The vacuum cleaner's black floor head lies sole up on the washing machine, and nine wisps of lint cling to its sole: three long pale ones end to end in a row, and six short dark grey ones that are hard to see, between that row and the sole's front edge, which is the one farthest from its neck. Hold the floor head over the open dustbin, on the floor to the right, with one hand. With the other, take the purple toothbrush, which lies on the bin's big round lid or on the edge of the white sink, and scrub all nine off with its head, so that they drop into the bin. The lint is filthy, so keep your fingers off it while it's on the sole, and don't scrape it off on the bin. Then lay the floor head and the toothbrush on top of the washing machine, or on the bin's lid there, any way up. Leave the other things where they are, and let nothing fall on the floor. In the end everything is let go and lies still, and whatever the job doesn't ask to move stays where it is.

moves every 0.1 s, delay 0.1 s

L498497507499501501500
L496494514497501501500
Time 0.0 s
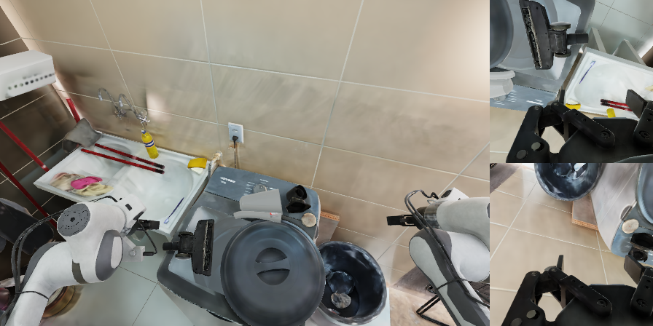C545 R627684357502588548400501502087e606641208 L406689359499589546400498502087e419641211

L490490539493504504500
L485486562489506506500
L482494586486508507500
L482504602483510507500
L484521611482511506500
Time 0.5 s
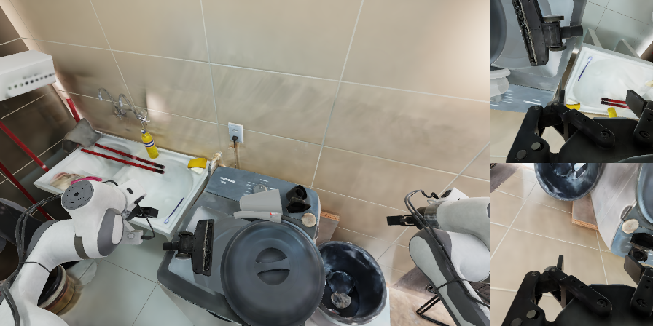C545 R627684357502588548400501502087e606641208 L402685374497592539400494507087e418628231

L485533614482512506500
L487546610483512505500
L490554606484512504500
L493562598486511503500
L496567592487511501500
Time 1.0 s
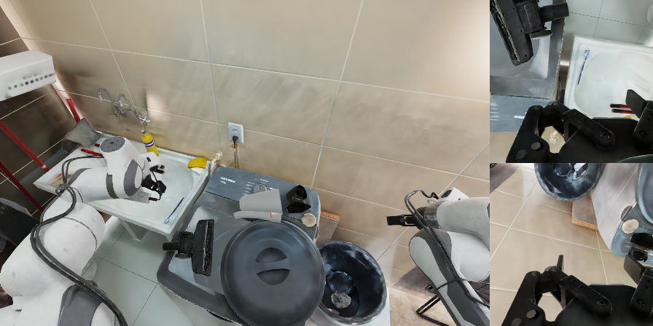C545 R627684357502588548400501502087e606641208 L398700405495597522403491520087e416616273

L498573583488511500500
L499577578489511499500
L500582569490510499500
L500586563490510498500
L500579552492509498500
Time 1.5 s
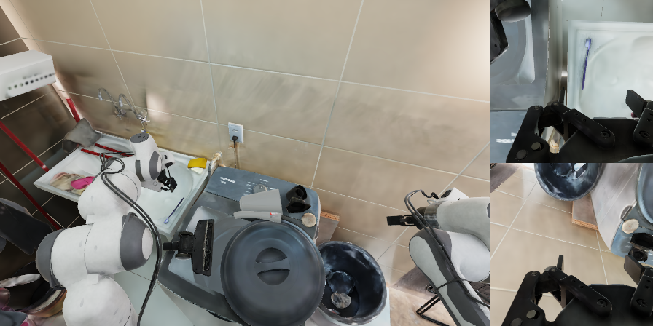C545 R627684357502588548400501502087e606641208 L397732431497600507406495534087e418627313

L500570544493508497500
L501549533495506497500
L502532526497504497500
L502514518498503497500
L502503512499502497500
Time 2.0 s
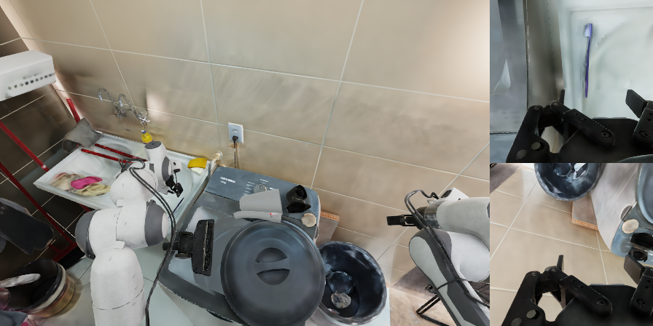C545 R627684357502588548400501502087e606641208 L397752441497600501408497540087e418640330

L502497508499502497500
L503496505499502497500
L503497503498501497500
L504498502498501497500
L503499503
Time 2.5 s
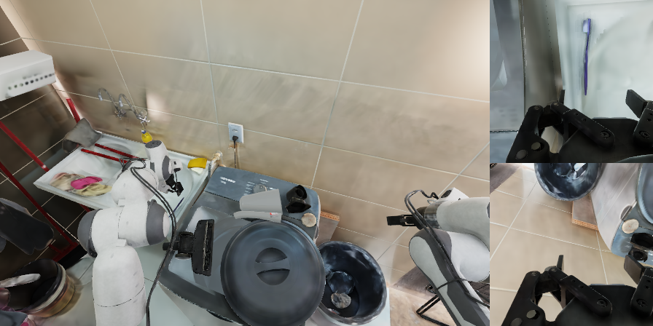C545 R627684357502588548400501502087e606641208 L397752442499600500409499541087e417642332

L501501503
L500502502
hold
hold
hold
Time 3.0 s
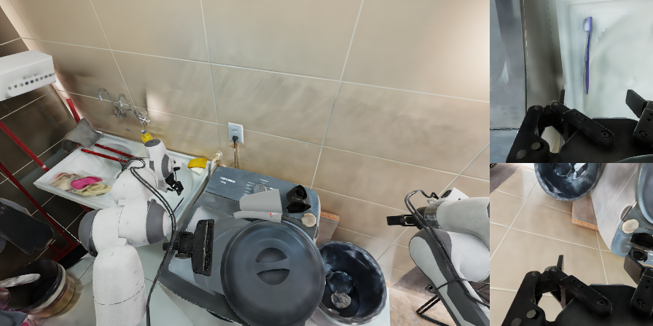C545 R627684357502588548400501502087e606641208 L397753443500600500409500541087e417643333

hold
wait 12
L502508503499500501460
L503516506497500501460
L505534514495499503460
L506549523492499504460
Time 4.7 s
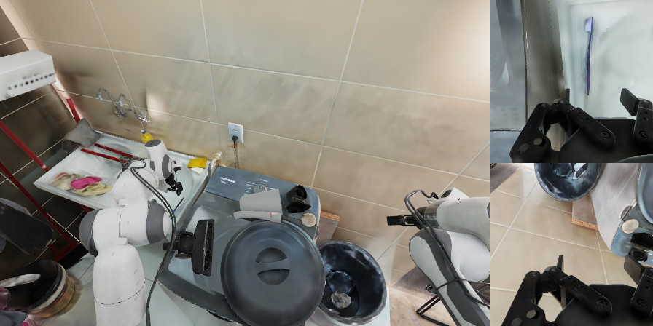C545 R627684357502588548400501502087e606641208 L398754443500600498409501542070e417645334

L506561529492498506461
L506566532492498507470
L502562528494498506480
L499554522496498506489
L495539517498498506500
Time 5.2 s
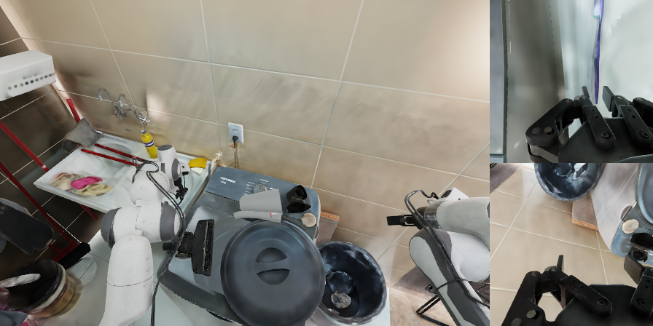C545 R627684357502588548400501502087e606641208 L401775449499599488409504541026e418662345

L494525512499498505500
L493512510500499505500
L493505508500499504500
L493502507500499504500
L493502505500499504500
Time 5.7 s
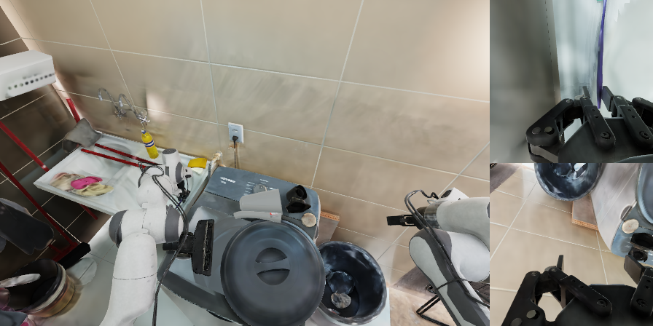C545 R627684357502588548400501502087e606641208 L401781450498599487409503541026e418670348

L493504505500499504500
L494505504500499504500
L495505504500499503500
L497504503
L499502502
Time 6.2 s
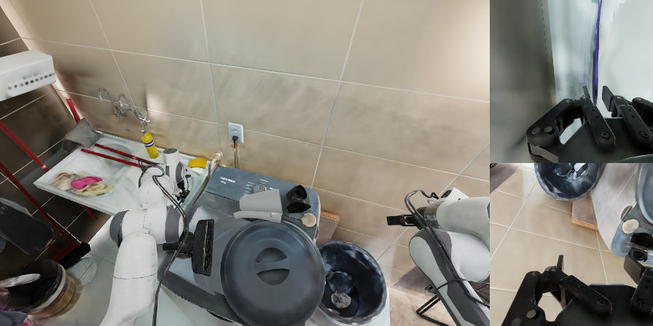C545 R627684357502588548400501502087e606641208 L400781451495599487408501540026e417671349

hold
hold
hold
hold
hold
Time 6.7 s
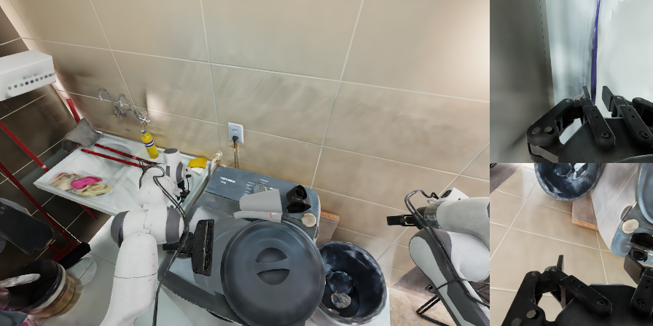C545 R627684357502588548400501502087e606641208 L400782452494599487408500540026e417673349

hold
L501501498
L501503498
L501505498
L501506498
L500507498
L500507498
L500507499
L500507499
L500507500
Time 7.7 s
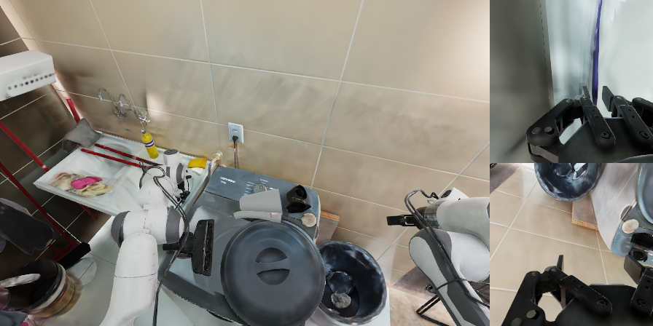C545 R627684357502588548400501502087e606641208 L399784451495599486408501540026e417673349

L500507500
L500507501
L500500500500500500500
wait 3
L500500500500500500475
L500500500500500500475
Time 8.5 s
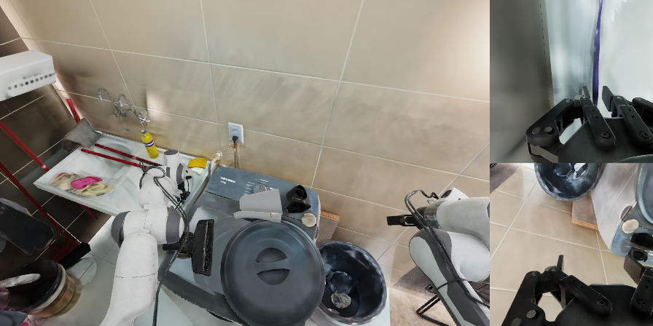C545 R627684357502588548400501502087e606641208 L399784451495599486408501540023e417674349

L500500500500500500477
L500500500500500500487
L500500500500500500493
L500500500500500500493
L500500500500500500493
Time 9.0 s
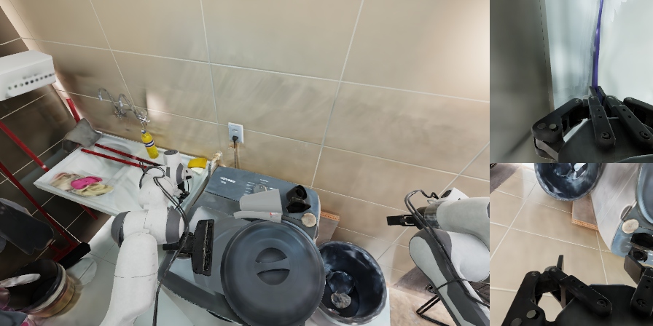C545 R627684357502588548400501502087e607640209 L399784451494599486408501540007e417673349

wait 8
R492499506499499502500 L500494500
R484498512499498504500 L500487499
R460496527497494510500 L500468498
R439493542496492515500 L500450496
R423492552494490517500 L505429492500499498493
R416494557492490518500 L510416488500497496494
R412498556491491517500 L523414479500495492493
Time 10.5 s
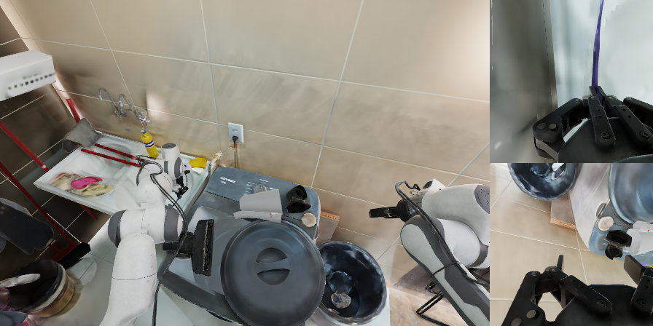C545 R606683367482588543402484491087e614632219 L400768452495599487408501539007e417666346

R411501554490492517500 L536419471499493487493
R410504549490493516500 L551430463499490483494
R409505545489493516500 L561440457499489479493
R407507539489494515500 L567450451498487478494
R406509535489494514500 L569455447497487477494
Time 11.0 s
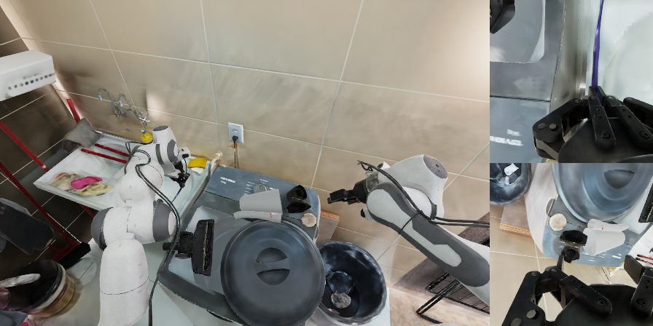C545 R575686379461587530408465483087e619620241 L413742446511599487406514531007e417650338

R405512530489495514500 L570460442497487478493
R404514526489495514500 L569463438497486478493
R404516521489495513500 L568467434496486479493
R404518518489495513500 L566470432496485479493
R404520513489495512500 L562475430496485481493
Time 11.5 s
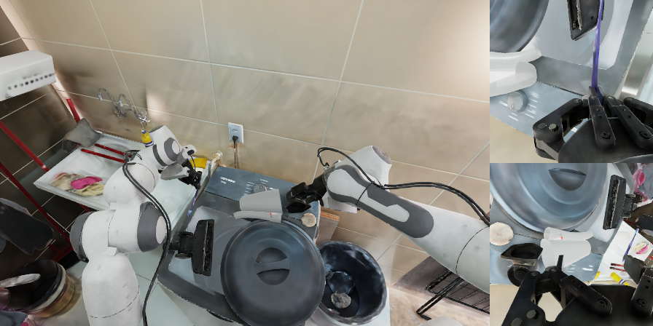C545 R540692385444582513417446483087e613615265 L440728430538591485410540516007e419634324

R405522510489495512500 L559479428496484482494
R405525505489495512500 L555484424496484483493
R406526501488496512500 L552487421495483484494
R413526498489497511500 L545492423495483487493
R421524496490497509500 L538496427495483489493
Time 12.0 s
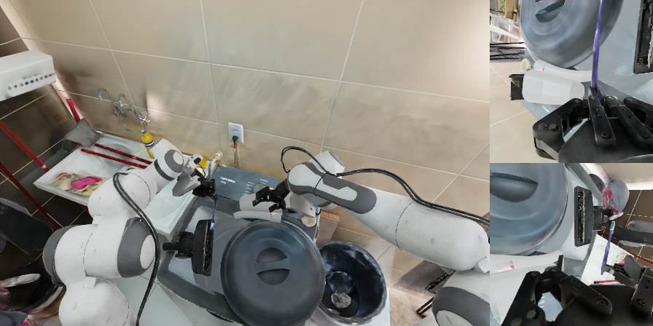C545 R502702381431572495428431490087e600617284 L466719405561578485421561498007e421622305

R440518498492498507500 L526499442497486492494
R456511501495499506500 L516501456498488494494
R474504505498500504500 L506502473500490497493
R486498506500500503500 L501502485501492498494
R492495506 L499502492501493499494
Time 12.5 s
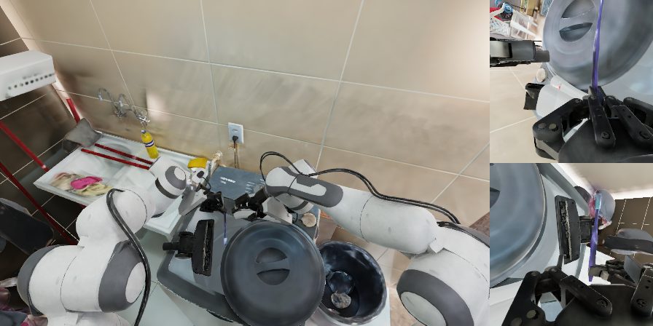C545 R487709379428568487432427494087e592620293 L473718391567573487426566489007e422617292

R494495505 L500502495501494499493
R495496504 L500502497502494499494
R495497504 L500502497502494499494
R496498503 L499501496501496499493
R497499502 L499500496
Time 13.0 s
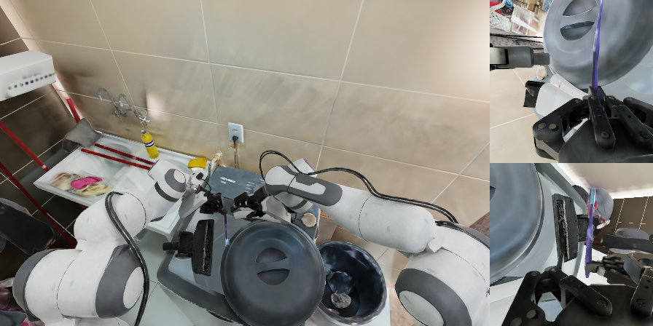C545 R486708380427567488433426494087e592620293 L473719390568573490427567487007e422617290

R498500501 L498499498
hold
hold
hold
L501501502
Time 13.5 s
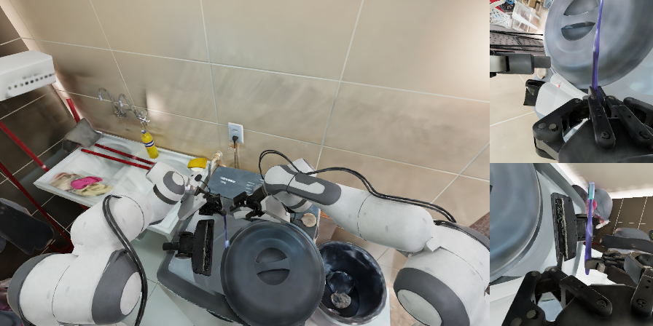C545 R485708380427567488433426494087e591621294 L473719389568572491427567485007e422616287

L501501502
L501501502
L500501502
L500501502
L500501502
L500501502
L500501502
L500501502
L500500502
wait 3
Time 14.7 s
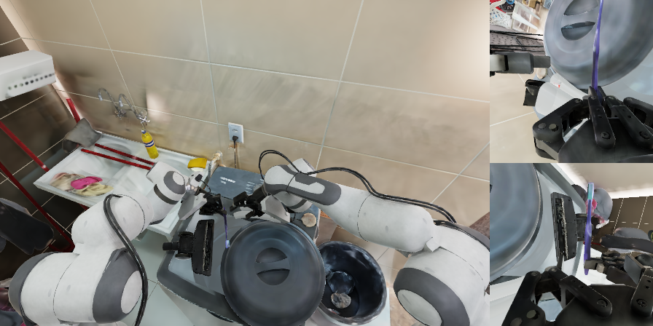C545 R485708380427567488433426494087e591621294 L473719389568572491427567485007e422616288

hold
hold
hold
R498503500499500503462
R495505500499500507462
R492511499498499513460
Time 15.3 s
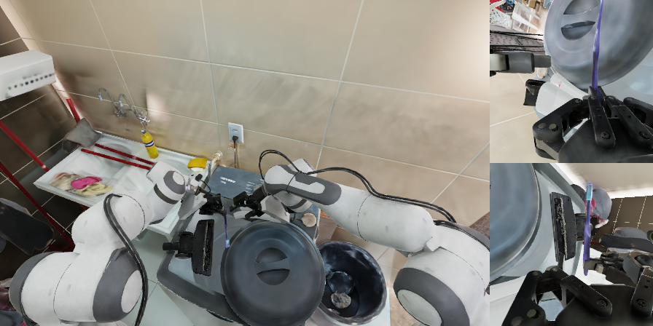C545 R485707380425566488435425494080e591621294 L473719389568572491427567486007e422616288

R490518499498499517461
R490522498497498520471
R490522498497497522481
R486520497497497521491
R482518497497497519500
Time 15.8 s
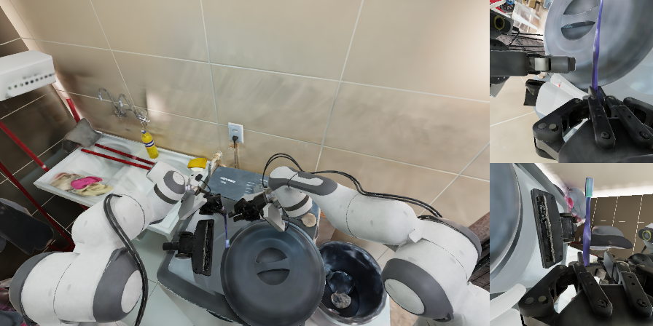C545 R480713380413547487453412496036e588624299 L473719389568572491427567486007e422616288

R479513496498497514500
R478508496499498509500
R481501499500498506500
R486497501500498504500
R492496503500499503464
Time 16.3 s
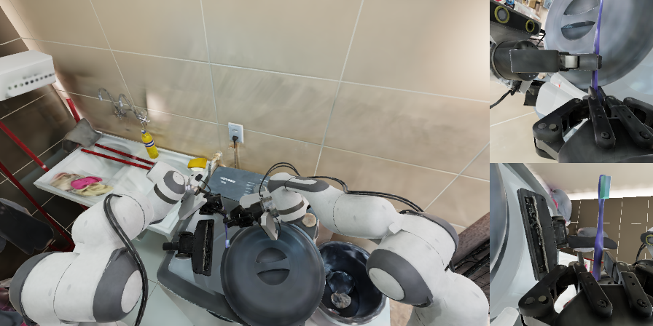C545 R473720378408535485465407498035e585628305 L473719389569572491427567486007e422616288

R495496503500499502464
R497497503500499502466
R498497502500499502476
R499499502500499501486
R499499502500499501486
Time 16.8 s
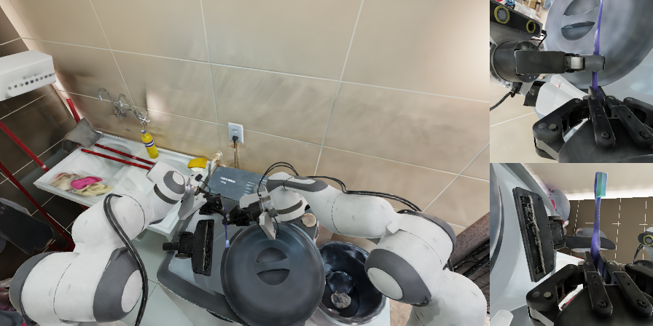C545 R472719378407534485466406497014e584628306 L473719389569572491427567486007e422616288

R499499502500499501486
R499499502
R500499502
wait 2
L501500499
L501501498
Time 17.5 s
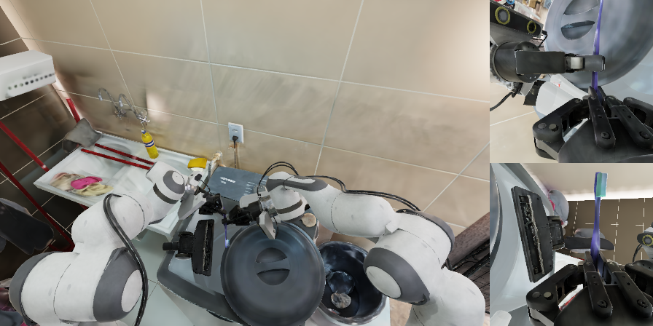C545 R471718378407533484467406497014e584629306 L473719389569572491427567486007e422616288

L501501498
L501501498
L501501498
L501501498
L501501498
L501501498
L501501498
L501501498500500500530
L501501498500500500530
L501501498500500500529
R500501498 L499500501501499501519
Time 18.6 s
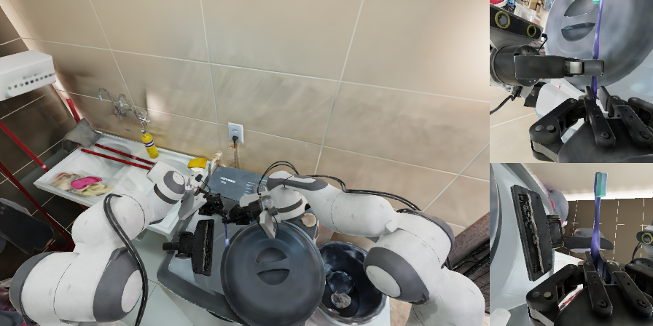C545 R472718380407533485467406497014e584629307 L474719388569572490427567486026e422616288

R499502495 L497499503501499501510
R498502494 L497499504
R499502495 L497499504
R499501496 L497500503
R500501497 L497500503
